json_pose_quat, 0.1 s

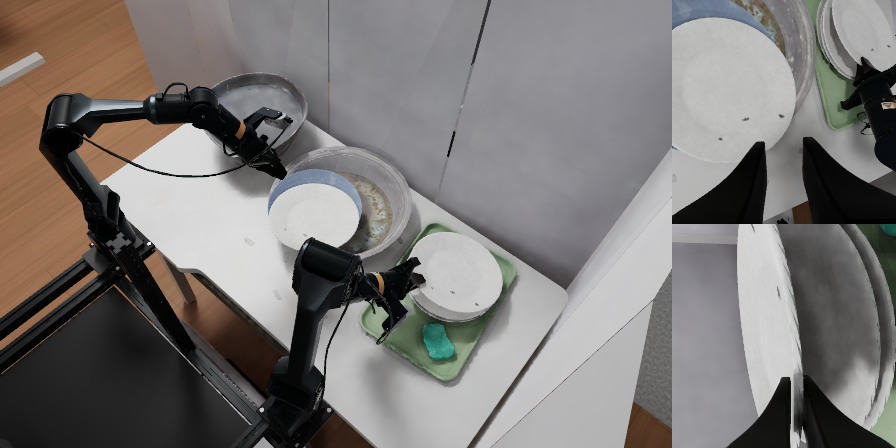R 390 -323 86, 79 -38 -48, -44 19 -88, 5. L 298 23 293, 34 -48 -81, -12 -88 46, 21. Camera -173 -561 1198, 42 37 -83, 66 -75 0
{"right": {"position": [0.390, -0.323, 0.086], "rotation": [0.267, -0.465, 0.725, -0.433], "gripper": 0.005}, "left": {"position": [0.298, 0.023, 0.293], "rotation": [0.247, 0.951, -0.016, 0.184], "gripper": 0.021}}

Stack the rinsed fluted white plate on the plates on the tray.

{"right": {"position": [0.393, -0.320, 0.086], "rotation": [0.275, -0.463, 0.723, -0.434], "gripper": 0.000}, "left": {"position": [0.293, 0.013, 0.273], "rotation": [0.297, 0.937, 0.042, 0.180], "gripper": 0.020}}
